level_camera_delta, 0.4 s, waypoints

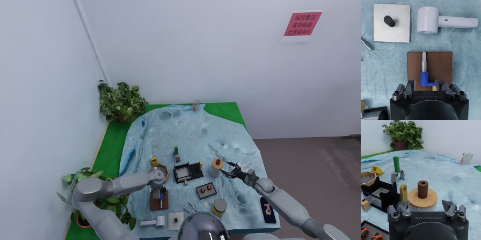R 280 1160 597, -59 43 68, 75 -2 66, 77. L -165 1263 431, 0 100 0, -100 0 -9, 45. Camera 1345, -2 75 67, 100 2 0

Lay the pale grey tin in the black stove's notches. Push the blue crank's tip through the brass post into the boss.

R491574490516518515525 L500500500500500500499
